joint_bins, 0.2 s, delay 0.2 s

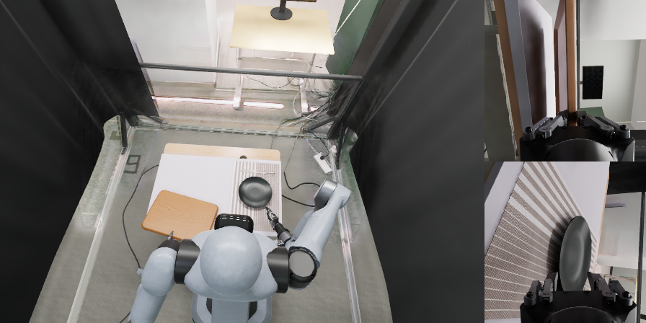R joints -163 -60 37 114 37 -29 80, 345 -162 79, 79 42 -46, 40 22 89, 47. L joints -66 71 140 -78 -96 18 63, 186 348 73, 98 -21 -1, 1 0 100, 13. Camera -84 -15 1417, 48 1 -88, 7 -100 3

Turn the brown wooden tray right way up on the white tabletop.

130 135 127 133 122 125 128 170 128 125 131 128 124 125 128 0
